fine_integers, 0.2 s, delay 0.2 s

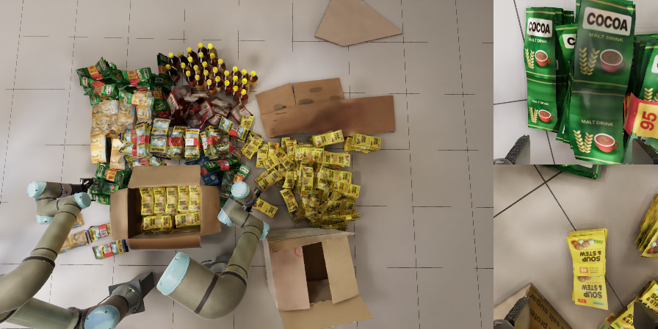R 328 -505 225, -30 -19 -94, 70 -71 -8, 87. L 584 362 187, -10 -26 -96, 93 -38 0, 87. Camera 424 -480 1550, 10 -2 -100, -21 -98 0
32835,-50493,22534,27992,11753,-5427,8732,58416,36173,18659,24573,16548,-3470,8698

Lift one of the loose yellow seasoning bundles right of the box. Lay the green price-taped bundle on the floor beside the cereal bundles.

32770,-51667,10806,27639,12465,-5465,8758,66940,32305,16648,25453,15640,-3400,8758
